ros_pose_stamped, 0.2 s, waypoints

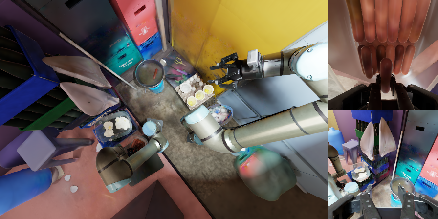R 301 -113 913, -4 82 -57, 100 4 -1, 55. L -255 380 95, 52 -14 -85, 25 97 0, 21. Camera 71 10 1439, 10 10 -99, 16 -98 -8
right_pose: {position: {x: 0.3014, y: -0.1132, z: 0.9133}, orientation: {x: -0.613, y: -0.639, z: -0.319, w: 0.337}}
right_gripper: {position: 0.0549}
left_pose: {position: {x: -0.2546, y: 0.3804, z: 0.0955}, orientation: {x: 0.121, y: 0.953, z: -0.036, w: 0.275}}
left_gripper: {position: 0.0207}

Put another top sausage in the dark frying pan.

right_pose: {position: {x: 0.3014, y: -0.1130, z: 0.9135}, orientation: {x: -0.613, y: -0.640, z: -0.319, w: 0.337}}
left_pose: {position: {x: -0.2708, y: 0.3857, z: 0.1305}, orientation: {x: 0.121, y: 0.954, z: -0.034, w: 0.273}}
left_gripper: {position: 0.0203}
